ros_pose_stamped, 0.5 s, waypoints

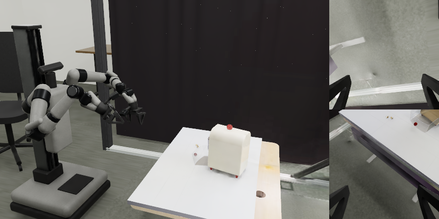R 586 -161 222, 59 53 -61, 68 -73 2, 89. L 505 165 65, 13 -2 -99, -96 25 -13, 89. Base. Camera 1286 -1338 764, -34 88 -34, 93 36 0
right_pose: {position: {x: 0.5860, y: -0.1610, z: 0.2218}, orientation: {x: -0.834, y: -0.331, z: -0.415, w: 0.153}}
right_gripper: {position: 0.0892}
left_pose: {position: {x: 0.5052, y: 0.1647, z: 0.0646}, orientation: {x: -0.612, y: 0.788, z: -0.049, w: 0.045}}
left_gripper: {position: 0.0893}
base: {forward: 0.0000, left: 0.0000, turn_left: 0.000}

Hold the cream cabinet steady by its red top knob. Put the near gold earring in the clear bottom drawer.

right_pose: {position: {x: 0.5840, y: -0.1416, z: 0.2989}, orientation: {x: -0.810, y: -0.376, z: -0.407, w: 0.191}}
left_pose: {position: {x: 0.4947, y: 0.1447, z: 0.1208}, orientation: {x: -0.501, y: 0.864, z: 0.023, w: 0.038}}
